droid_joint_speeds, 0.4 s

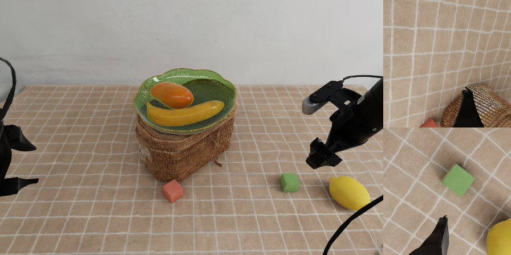R joints 5 89 -72 3 61 -34, 345 -258 155, 25 7 -97, 60 -80 10, 91. L joints -2 58 -52 0 56 -101, 259 294 210, 53 0 -85, 84 16 53, 48. Camera 15 27 516, 74 -1 -67, 0 -100 1

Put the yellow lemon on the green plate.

[-0.28, 0.10, 0.00, -0.03, 0.16, -0.16, 0.02, 0.00, 0.00, 0.00, 0.00, 0.00, 0.00, 0.51]
